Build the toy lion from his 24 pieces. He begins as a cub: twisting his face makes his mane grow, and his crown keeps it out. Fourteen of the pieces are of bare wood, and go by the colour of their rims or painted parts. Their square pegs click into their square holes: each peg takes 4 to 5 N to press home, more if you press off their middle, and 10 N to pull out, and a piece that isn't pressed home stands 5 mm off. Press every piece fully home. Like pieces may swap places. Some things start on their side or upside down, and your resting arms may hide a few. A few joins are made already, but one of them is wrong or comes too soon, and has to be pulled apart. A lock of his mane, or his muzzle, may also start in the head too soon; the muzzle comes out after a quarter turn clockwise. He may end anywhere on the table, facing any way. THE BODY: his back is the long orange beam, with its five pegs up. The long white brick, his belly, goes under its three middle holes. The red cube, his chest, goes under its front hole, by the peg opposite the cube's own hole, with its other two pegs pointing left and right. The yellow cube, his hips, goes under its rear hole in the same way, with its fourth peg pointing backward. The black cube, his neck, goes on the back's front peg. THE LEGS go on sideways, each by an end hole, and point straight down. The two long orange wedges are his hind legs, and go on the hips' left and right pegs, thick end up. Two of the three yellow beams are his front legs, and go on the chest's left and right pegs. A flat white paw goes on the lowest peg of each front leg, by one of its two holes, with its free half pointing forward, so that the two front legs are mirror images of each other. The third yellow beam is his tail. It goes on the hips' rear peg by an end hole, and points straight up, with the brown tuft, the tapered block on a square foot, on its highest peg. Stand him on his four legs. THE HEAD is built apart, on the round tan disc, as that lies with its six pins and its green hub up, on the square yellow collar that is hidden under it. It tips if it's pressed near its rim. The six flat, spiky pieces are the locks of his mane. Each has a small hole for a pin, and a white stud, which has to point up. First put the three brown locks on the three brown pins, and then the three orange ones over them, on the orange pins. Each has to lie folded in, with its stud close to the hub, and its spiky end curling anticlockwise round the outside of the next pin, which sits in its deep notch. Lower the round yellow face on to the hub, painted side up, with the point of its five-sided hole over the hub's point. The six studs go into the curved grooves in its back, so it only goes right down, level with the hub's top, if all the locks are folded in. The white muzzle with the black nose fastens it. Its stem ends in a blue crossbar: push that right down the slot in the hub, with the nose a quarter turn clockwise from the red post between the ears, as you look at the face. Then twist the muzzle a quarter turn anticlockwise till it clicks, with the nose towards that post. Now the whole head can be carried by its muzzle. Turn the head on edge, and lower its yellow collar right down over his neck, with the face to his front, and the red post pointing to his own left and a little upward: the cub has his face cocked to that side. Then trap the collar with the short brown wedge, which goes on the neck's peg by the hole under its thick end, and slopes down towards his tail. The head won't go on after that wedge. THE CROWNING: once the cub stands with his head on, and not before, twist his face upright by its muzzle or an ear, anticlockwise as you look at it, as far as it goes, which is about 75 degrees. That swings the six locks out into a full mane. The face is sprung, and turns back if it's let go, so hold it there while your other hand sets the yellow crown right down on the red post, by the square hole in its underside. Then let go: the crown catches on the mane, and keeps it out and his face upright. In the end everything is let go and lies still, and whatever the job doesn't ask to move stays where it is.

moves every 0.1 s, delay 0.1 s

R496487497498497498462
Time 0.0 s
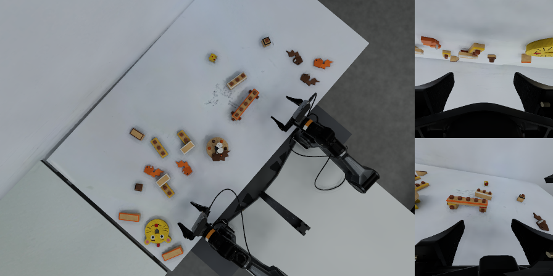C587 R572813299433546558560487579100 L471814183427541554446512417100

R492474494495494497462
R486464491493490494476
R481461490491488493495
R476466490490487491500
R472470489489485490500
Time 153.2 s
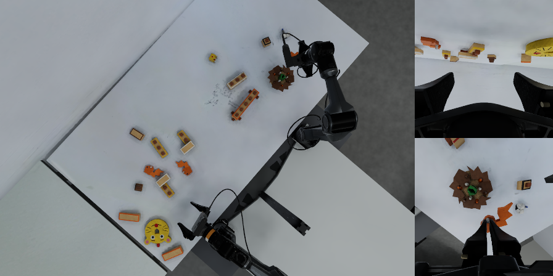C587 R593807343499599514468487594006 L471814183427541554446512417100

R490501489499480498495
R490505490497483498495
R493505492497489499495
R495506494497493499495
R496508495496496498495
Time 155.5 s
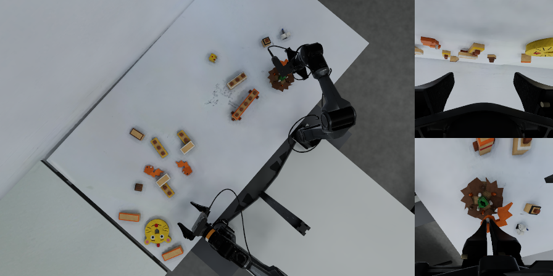C587 R588812338500600506446495584006 L471814183427541554446512417100

hold
R498503499498499500495
R496506498496497499495
R496506498496497499495
R495505499497497500495
R496505499497497500495
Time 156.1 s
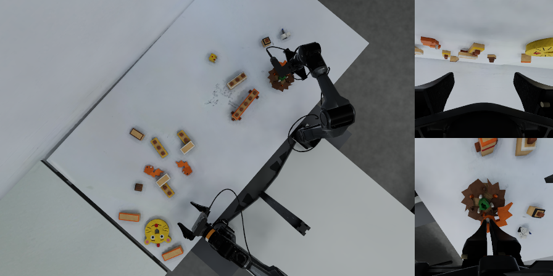C587 R587814338501600503445498584006 L471814183427541554446512417100

R496504498498497500495
R496504498497497499495
R496504498497498499495
R497503498497498500495
R499502499
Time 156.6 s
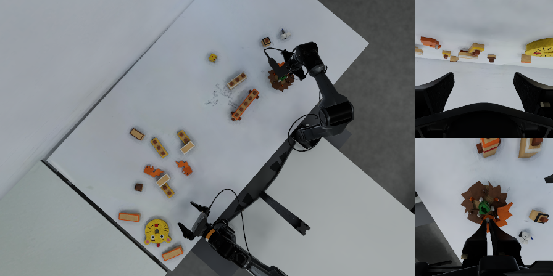C587 R586816337502600500444501583006 L471814183427541554446512417100

R499501499
R499501499
hold
hold
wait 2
R499500499
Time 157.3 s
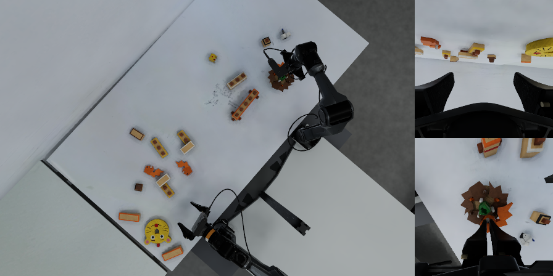C587 R586817337502600499443502582006 L471814183427541554446512417100

R499501499
R499502499
R499502499
R499502499
R499503500
R499503500
R499504499
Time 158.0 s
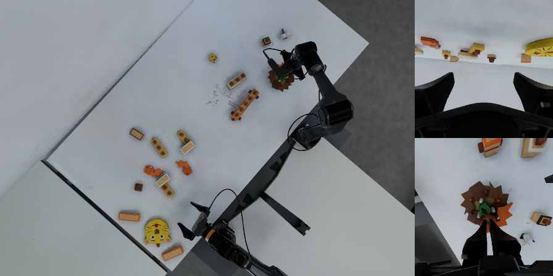C587 R586818337502600498443503582006 L471814183427541554446512417100

R499504499
R499504500
R499505501
R498505500
R499505500
R499505500
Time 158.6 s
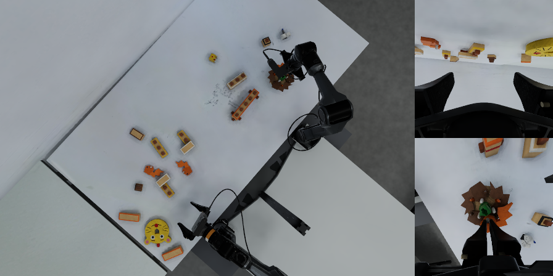C587 R586818337502600498442503582006 L471814183427541554446512417100

R499504500
R499504500
R499503500
R499503500
R499503500
R499503500
R499503500
R499503500
hold
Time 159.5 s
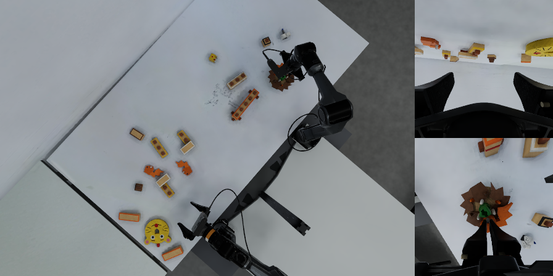C587 R586819337502600498442503582006 L471814183427541554446512417100

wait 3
R500500500500502500495
R501501500500505500495
R501501500500505500495
R500502500500504500495
R499502500500499500495
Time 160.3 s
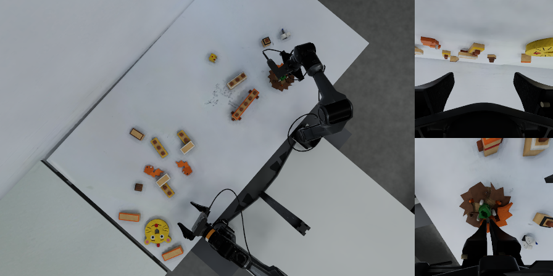C587 R586820337502600498444503583006 L471814183427541554446512417100

R500501499500496500495
R500501499500497500495
R500501499
hold
hold
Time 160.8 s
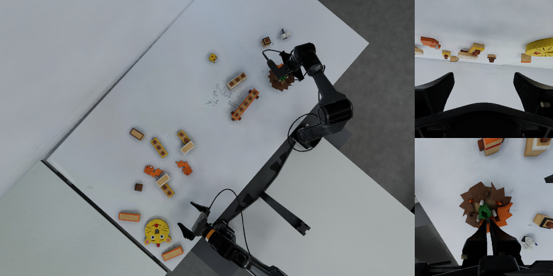C587 R586820337502600498442503582006 L471814183427541554446512417100

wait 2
L504486499500502499500
L507471499500503498500
L507472499500503498500
R501500500500500500514 L508469495
R501500500500500500510 L509468491499502497500
R500500500500500500506 L511464489499502497500
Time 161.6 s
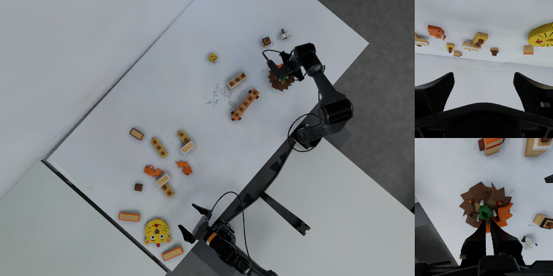C587 R586820336502600498442503581012 L473804183429542556443513419100

R498484503505500501500 L512457482500501496500
R498470505509500503500 L513452475501500495500
R491461508513502504500 L512447476499502496500
R484458510515504505500 L509445480497504498500
R471467511512506505509 L504452492494507500500
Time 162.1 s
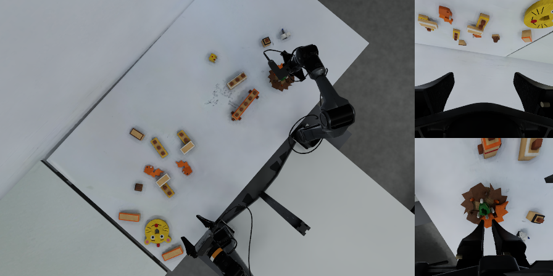C587 R585814337500600505442496581015 L478783176433544559441517421100

R463476512508508505509 L501459501492509502500
R463483512506509504505 L499468505491509502500
R461488510503509503500 L498483510489507501500
R459491508502509503500 L496496513488504500500
R457492507502509503500 L495504516487503499500
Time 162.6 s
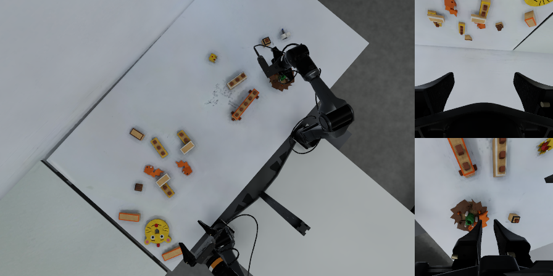C587 R568808339495599513450486585024 L478768177438550561433507426100

R471493506502507502500 L498504512491502499500
R471493503502507503500 L495509513492501497500
R466493502502507503500 L491516515491500495500
R458493501502509504500 L487522518489499494500
R469493502502507503500 L490518514492499495500
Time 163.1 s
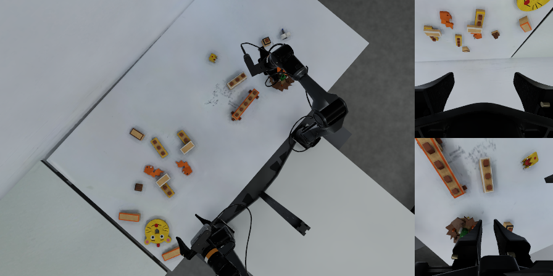C587 R555808338493599513456486589024 L475772181440560553434500425100

R469493500502507503500 L487522511493499494500
R465492498502507504500 L482526509494497492500
R459493496502508505500 L477532508493496490500
R470493498502506504500 L483523507495499493500
R470493496502506504500 L483521504498499493500
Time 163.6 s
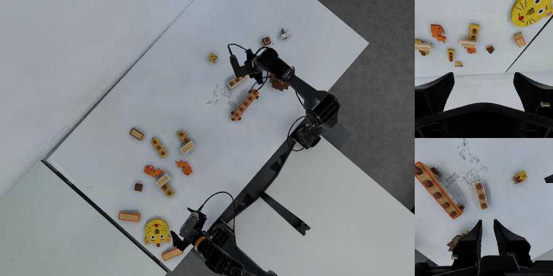C587 R541809335491599512463485592024 L468782184443571541439497421100

R465493493501507504500 L479523500500496492500
R459493490501508505500 L474528497500493491500
R470493494501506504500 L483520500500496494500
R471493492501506504500 L485517497501496495500
R467493489501507505500 L485516494502495495500
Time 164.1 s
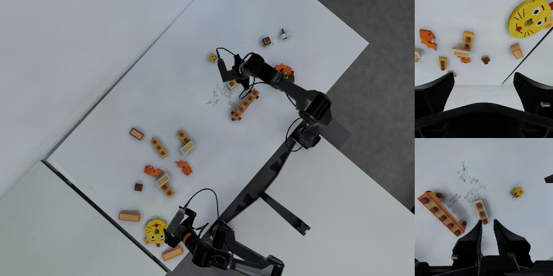C587 R528809330489599512469486594024 L461791183448577536444501417100

R462493485501508505500 L482520491502494495500
R471493490501506504500 L488514495502496496500
R472493489501506505500 L494508499502498498500
R469493485500507505500 L498503502
R464493481500508506500 L500503502
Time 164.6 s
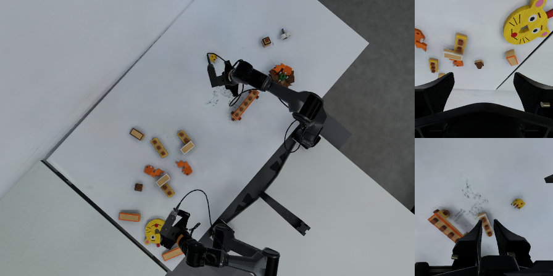C587 R517810323487599511476486596024 L456795180449579534449504414100

R472492487501506505500 L500503502
R473493486501506505500 L500503502
R471493482500506505500 L500503502
R466493477499507506500 L500502502
R474492484500505505500 L500502502
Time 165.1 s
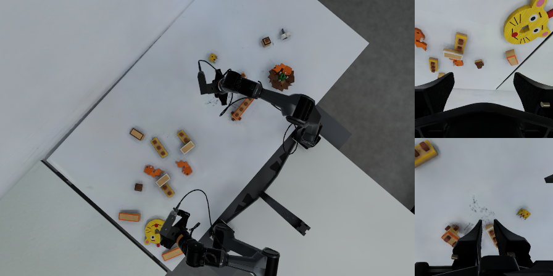C587 R506811313485598509483488598024 L456796180449579534449504414100

R475492482500506505500 L501503502
R474493479500506505500 L501503502
R469493473499507506500 L500503502
R477493481499505505500 L500502502
R478492480499506505500 L500502502
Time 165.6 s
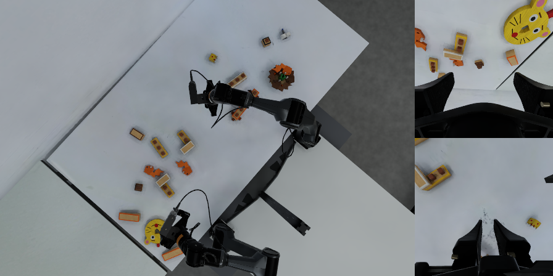C587 R496811302482598508488490599024 L456796180449579534449504414100

R476492476499506506500 L500502502
R472492470498507506500 L501502502
R478492478499505505500 L501502502
R480492478499505505500 L501502501
R480493474498506505500 L500502501
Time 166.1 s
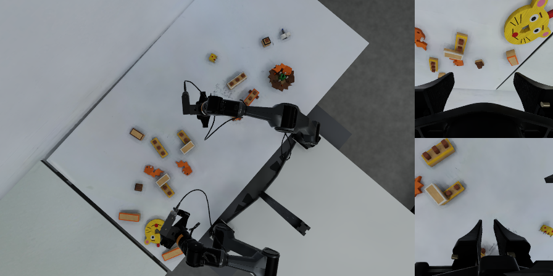C587 R488812290479598505494493600024 L456796180449579534449505414100

R477493467497507506500 L500502501
R482493476498505505500 L501502501
R483492476498505505500 L501502501
R482492473498506506500 L501502501
R480492465497507506500 L501502502
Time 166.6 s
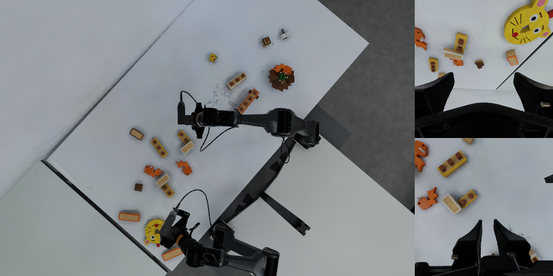C587 R483813279478597503499497600024 L456796180449579534449505414100

R484492475498505505500 L501502501
R485492474498505505500 L500502501
R485492471498505505500
R483493464497506506500
R487492474498505505500
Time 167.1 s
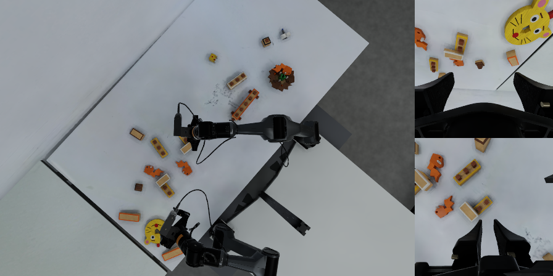C587 R478814265475597500504501600024 L456796180450579535449505414100

R488492473497505505500
R488491470497505505500
R487492463496506506500
R490491473497505505500
R491492472496505505500
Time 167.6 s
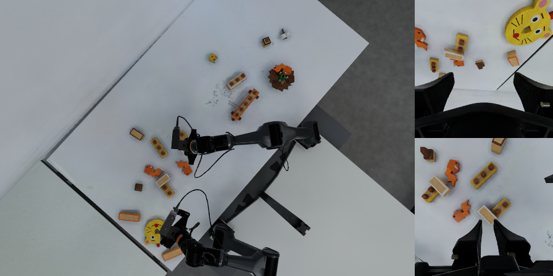C587 R475815251473596497509506599024 L456796180450579535449505414100

R490492469496505505500
R490492461495506505500
R492492471497504505500
R494494473497504504500
R494495475497504504500
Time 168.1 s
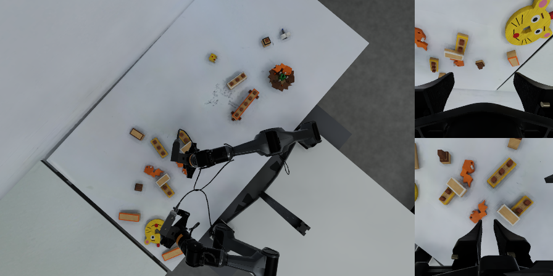C587 R474817237472596493513511598024 L456796180450579535449506414100

R493496475497505504500
R494495477497504504500
R493498484498504504500
R493499490499503503500
R492500494499503503500
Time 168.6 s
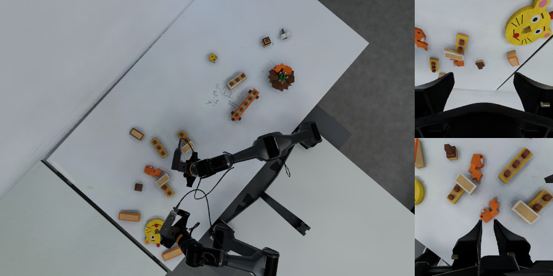C587 R474820228472596491517514598024 L456796180450579535449506414100

R492499496500502503500
R493498497500502503500
R493497497500502503500
R493496496499502503500
R493496496499502503500
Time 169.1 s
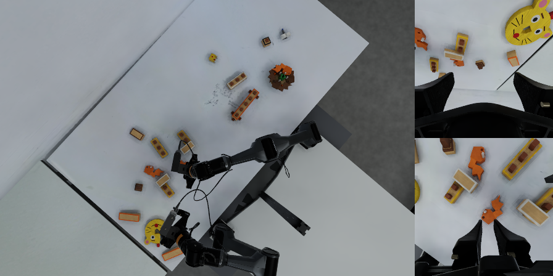C587 R474824226474596492518513598024 L456796180450579535449506414100

R493494497499502503500
R493492498499502504500
R493489499500502504500
R493489500500501504500
R494489500500501504500
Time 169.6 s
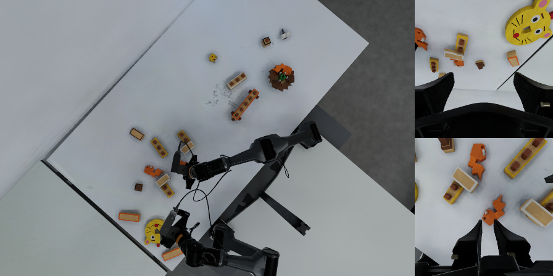C587 R474825225474596492518513597024 L456796180450579535449506414100

R495490501500501503500
R495490501500501503500
R495490501500502503500
R495490501500502503500
R495490501500501503500
R495489501500501503500
R495490501500501503500
R496490501500501503500
R496490501500502503500
R496490501500501503500
R496490501500501503500
R496490501500501503500
R496490501500502503500
R496490501500502503500
R496491501
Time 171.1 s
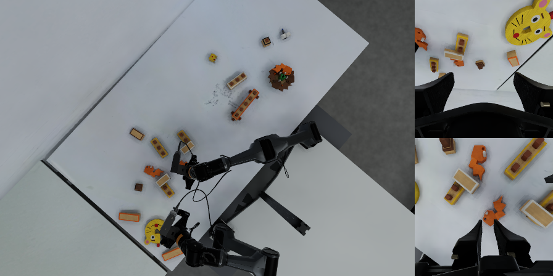C587 R473825225474596492518513597024 L456796180450579535449506414100

R496491501
R496491501
R496491501
R496491501
R496491500
R497492500
R499495500
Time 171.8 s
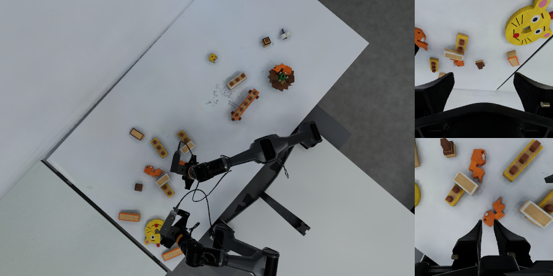C587 R472824225472596492519514597024 L456796180450579535449506414100

R500497499
R501498499
R501499499
hold
hold
hold
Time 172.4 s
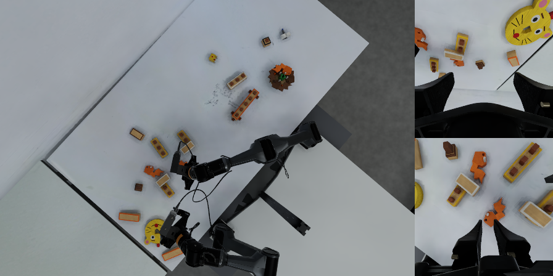C587 R472823225471595492519514597024 L456796180450579535449506414100

hold
hold
R498508499501499498500
R497514498501499497500
R497518497501500496500
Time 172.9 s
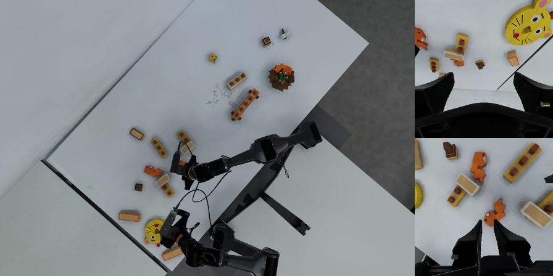C587 R472824225471595492519514597024 L456796180450579535449506414100

R499519498501500496500
R500516499501500497500
R500514499
R499510499
R499511499
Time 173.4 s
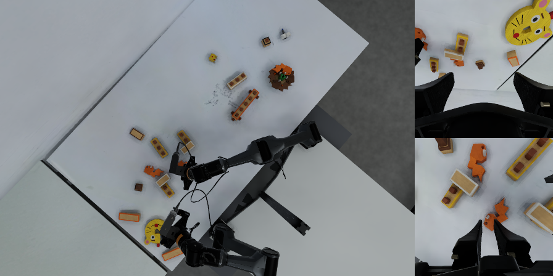C587 R471828224474596493520513597024 L456796180450579535449506414100

R498512499
R498511499
R499513499
R499513499
R499511499
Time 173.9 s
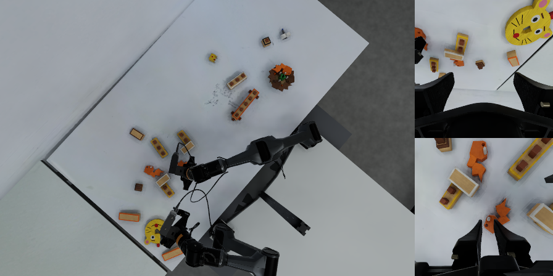C587 R471830224473596493520513597024 L456796180450579535449506414100

R500510500
R501509500
R501507500
R501507500
R501506500
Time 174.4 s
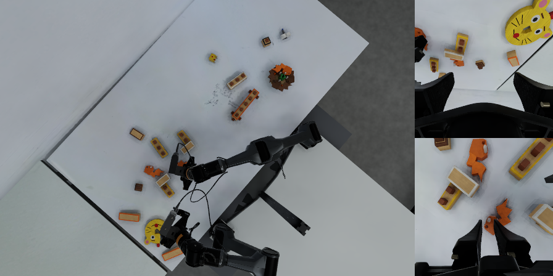C587 R470832224473596493520513597024 L456796180450579535449506414100

R501506500
R501506500
R501505500
R500505500
R500505500
R501505500
R501505500
R500505500
R500505500
R500505500
R500505500
R500505500
R500504500
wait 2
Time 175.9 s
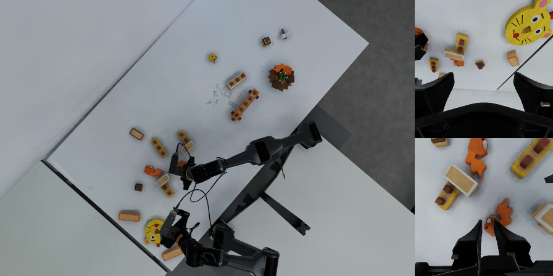C587 R470834224474596493520512597024 L456796180450579535449506414100

hold
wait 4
R501500500500500499476
R501500500500500499476
R500500501500500500489
R500500500500500500494
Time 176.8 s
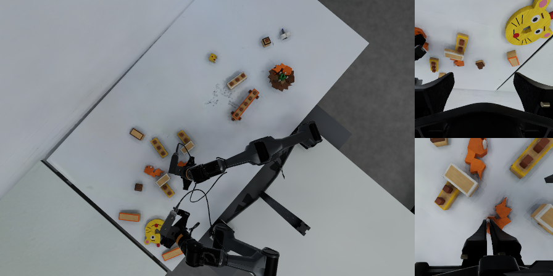C587 R471833224475597493520512597006 L456796180450579535449506414100

R500500500500500500494
R500500500500500500494
R500488500499500502494
R500475500498500505494
R500461502497500509494
R498450503495500513494
R498450516496503513494
R498455529497506510494
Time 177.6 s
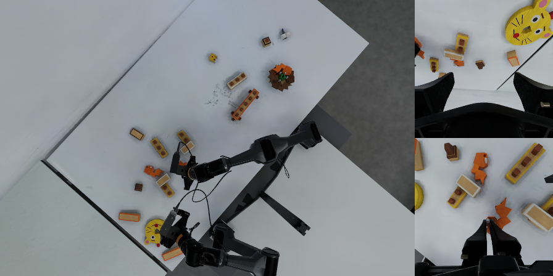C587 R471822225467594491519516597006 L456796180450579535449506414100

R500468541498508506494
R501478548499510503494
R502484548500510501494
R504486546500510501494
R507486545500509500494
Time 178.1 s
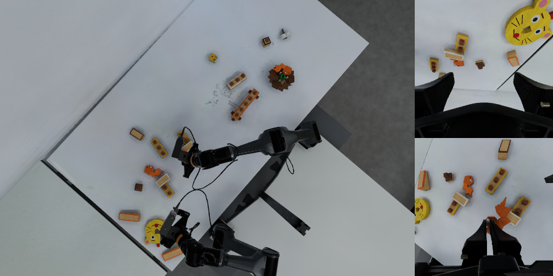C587 R471811240461592493529519594006 L456796180450579535449506414100

R509487545500509500494
R506490532500506500494
R508491532500507500494
R511491536501508499494
R514490541501509499494
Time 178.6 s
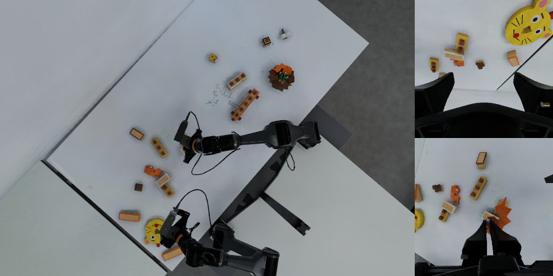C587 R473807255461592497539519590006 L456796180450579535449506414100

R511491531500507499494
R513491533500507499494
R515492535500508499494
R519491539500509499494
R514492530500507500494
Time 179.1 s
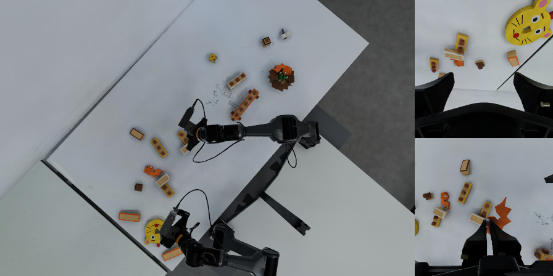C587 R477804269462593502548518586006 L456796180450579535449506414100

R516492531500508499494
R519492533501509499494
R523491538501510499494
R517493529500507499494
R518493529500508499494
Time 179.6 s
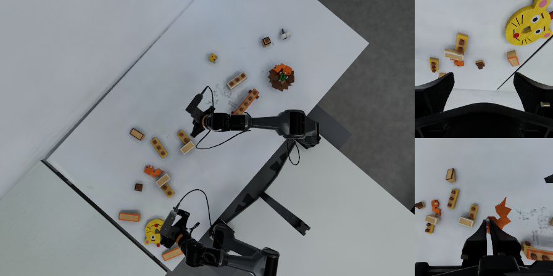C587 R483801282464593507558517580006 L456796180450579535449506414100

R522493531500508499494
R527492535500510499494
R521494527500507499494
R522494526500508499494
R526495528500509499494
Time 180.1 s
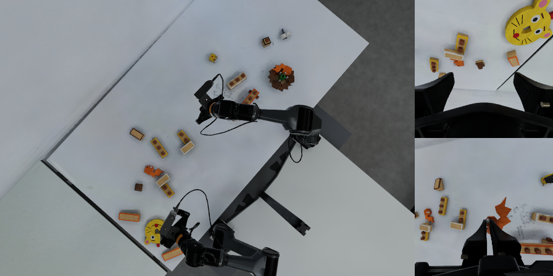C587 R491798294466593511567516573006 L456796180450579535449506414100

R531494532500510498494
R523495525501508499494
R525495524501508499494
R529495525500509499494
R534494528500510499494
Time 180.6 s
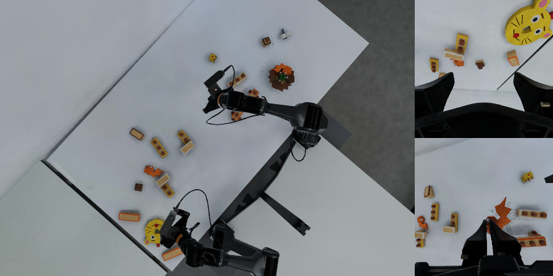C587 R500796304469594515575515565006 L456796180450579535449506414100

R526496522500508499494
R527497520500508499494
R532497521500509498494
R538496524500511498494
R529496519500508499494
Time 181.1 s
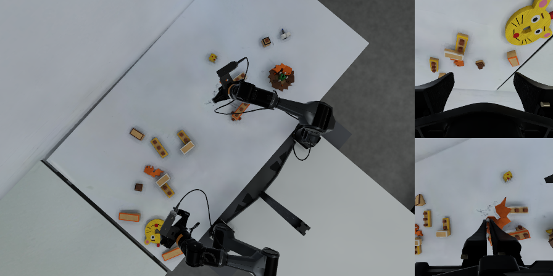C587 R511794314472594518582514555006 L456796180450579535449506414100

R530497517500509499494
R534498517500510499494
R541498520500511498494
R531498515500508498494
R532499513500509499494
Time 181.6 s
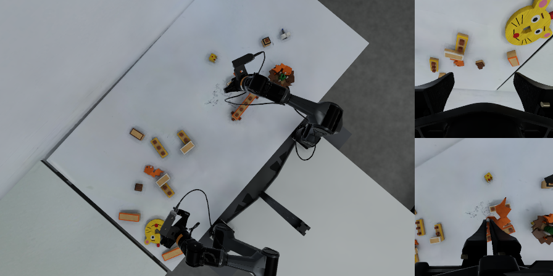C587 R523793322476595522589512543006 L456796180450579535449506414100

R536499513500510499494
R543499515500512498494
R532499511500509499494
R533500509500509499494
R537501508500510498494
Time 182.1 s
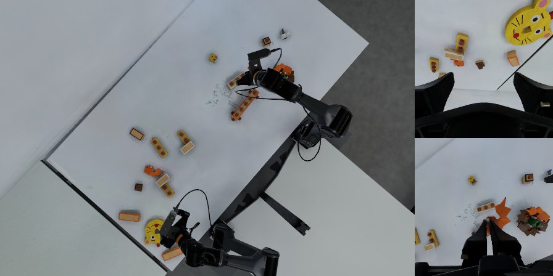C587 R536792328481595525594511532006 L456796180450579535449506414100

R544501509500512498494
R533501506500509499494
R534502504500509499494
R538502503499511498494
R546503503499513498494
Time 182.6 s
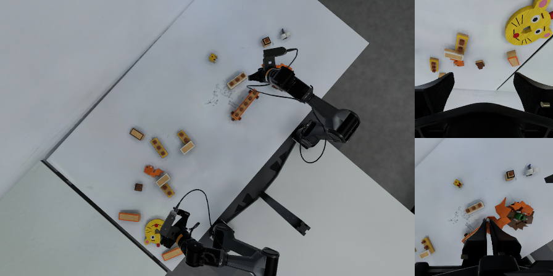C587 R550791331485595527598510519006 L456796180450579535449506414100

R534502502500510498494
R534504499500510498494
R538505497500511499494
R546505496499513498494
R534504497499510499494
